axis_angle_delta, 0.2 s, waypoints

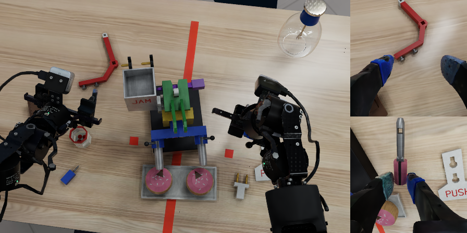R 327 -133 68, 16 17 -97, -18 -96 -20, 15. L 377 219 78, 80 -19 -56, -23 -97 1, 59. Camera 60 -25 895, 32 4 -95, 12 -99 0

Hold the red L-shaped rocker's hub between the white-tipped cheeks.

right position: -1.0 -0.1 2.4; rotation: 0.70 -0.71 0.05 9.9; gripper: 0.0
left position: 1.0 0.2 -1.1; rotation: -0.05 0.47 0.88 9.6; gripper: 5.8
